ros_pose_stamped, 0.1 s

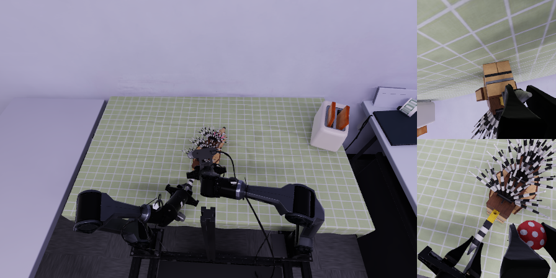R 228 63 204, 63 11 -77, 19 -98 1, 31. L 196 143 82, 74 -21 -63, 41 89 18, 18. Camera -195 18 1016, 57 4 -82, 3 -100 -2
right_pose: {position: {x: 0.2281, y: 0.0631, z: 0.2040}, orientation: {x: -0.936, y: -0.090, z: -0.340, w: 0.027}}
right_gripper: {position: 0.0314}
left_pose: {position: {x: 0.1956, y: 0.1432, z: 0.0823}, orientation: {x: 0.231, y: 0.874, z: -0.009, w: 0.428}}
left_gripper: {position: 0.0181}

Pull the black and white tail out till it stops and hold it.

right_pose: {position: {x: 0.2455, y: 0.0829, z: 0.1899}, orientation: {x: -0.933, y: -0.095, z: -0.344, w: 0.036}}
right_gripper: {position: 0.0000}
left_gripper: {position: 0.0000}
